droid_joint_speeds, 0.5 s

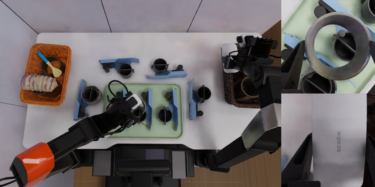R joints -7 110 -101 44 5 -6, 442 -371 150, 57 0 -82, 0 -100 1, 60. L joints -55 93 -72 28 5 -1, 230 35 144, 38 -47 -79, -78 -63 0, 82. Camera 145 4 847, 20 1 -98, 1 -100 -1

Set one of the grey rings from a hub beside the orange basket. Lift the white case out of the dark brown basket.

[0.31, 0.31, -0.43, 0.11, -0.18, 0.25, 0.80, 0.37, 0.04, -0.06, 0.00, 0.02, -0.05, 0.56]
